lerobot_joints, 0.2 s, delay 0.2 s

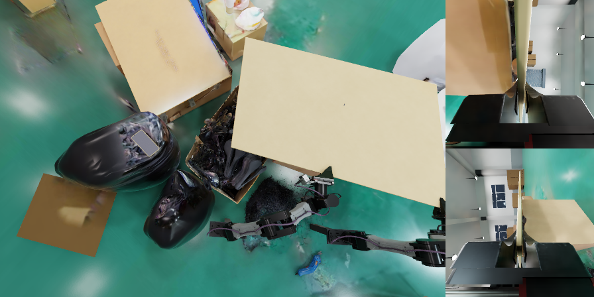R joints -83 113 59 45 -72 82, 222 -711 644, 98 -19 -4, -4 1 -100, 10. L joints -67 128 86 34 -61 -97, 350 -163 645, 99 -10 -7, 7 -1 100, 10. Camera 172 360 1719, 23 2 -97, 6 -100 -1
{"right_j1.pos": -83.0, "right_j2.pos": 112.8, "right_j3.pos": 58.8, "right_j4.pos": 45.4, "right_j5.pos": -71.9, "right_j6.pos": 82.2, "right_grip.pos": 11, "left_j1.pos": -67.4, "left_j2.pos": 128.2, "left_j3.pos": 85.9, "left_j4.pos": 33.5, "left_j5.pos": -61.3, "left_j6.pos": -97.4, "left_grip.pos": 12}

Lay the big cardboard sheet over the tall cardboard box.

{"right_j1.pos": -84.4, "right_j2.pos": 116.2, "right_j3.pos": 56.4, "right_j4.pos": 58.9, "right_j5.pos": -70.5, "right_j6.pos": 90.0, "right_grip.pos": 0, "left_j1.pos": -68.4, "left_j2.pos": 134.7, "left_j3.pos": 88.9, "left_j4.pos": 43.9, "left_j5.pos": -64.0, "left_j6.pos": -90.3, "left_grip.pos": 0}
